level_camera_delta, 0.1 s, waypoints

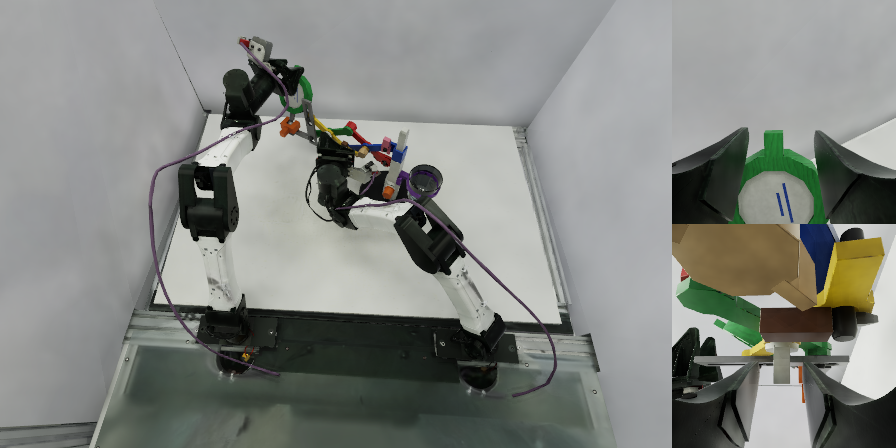R -28 744 657, 13 -1 99, 0 100 1, 37. L -118 604 793, 54 -20 81, 82 -7 -57, 54. Camera 930, 0 88 47, 100 0 0

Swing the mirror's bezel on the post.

R499499491501500501501 L482504474497500501501
